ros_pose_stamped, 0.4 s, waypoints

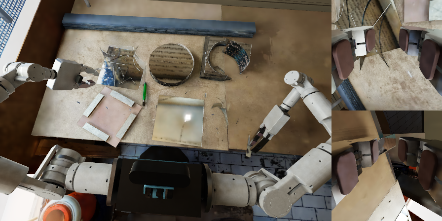R 220 -542 28, -67 30 -68, -61 31 73, 49. L 558 475 132, 44 -27 -86, -73 45 -51, 51. Camera 68 -9 1088, 31 2 -95, 8 -100 1
right_pose: {position: {x: 0.2196, y: -0.5416, z: 0.0278}, orientation: {x: 0.484, y: -0.779, z: -0.331, w: 0.221}}
right_gripper: {position: 0.0486}
left_pose: {position: {x: 0.5576, y: 0.4746, z: 0.1323}, orientation: {x: -0.470, y: 0.842, z: -0.231, w: 0.132}}
left_gripper: {position: 0.0512}

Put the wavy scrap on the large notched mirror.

right_pose: {position: {x: 0.2102, y: -0.5406, z: 0.0307}, orientation: {x: 0.480, y: -0.782, z: -0.331, w: 0.221}}
right_gripper: {position: 0.0503}
left_pose: {position: {x: 0.5539, y: 0.4765, z: 0.1272}, orientation: {x: -0.471, y: 0.840, z: -0.232, w: 0.132}}
left_gripper: {position: 0.0508}
